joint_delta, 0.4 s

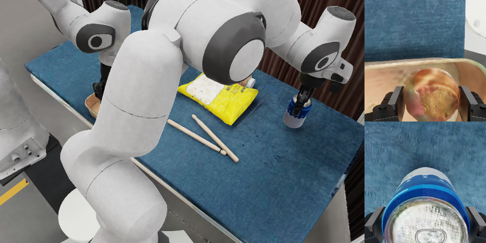R joints -6 27 -6 -106 4 133 20, 626 -386 121, 0 1 -100, -99 -16 0, 63. L joints -10 -5 -12 -161 -12 139 34, 270 125 70, -30 -1 -95, -95 2 30, 44. Camera -134 -541 889, 47 40 -78, 65 -76 0

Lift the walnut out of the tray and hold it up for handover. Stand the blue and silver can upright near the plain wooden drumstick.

R504481496489489494508460 L509444509508513429497460
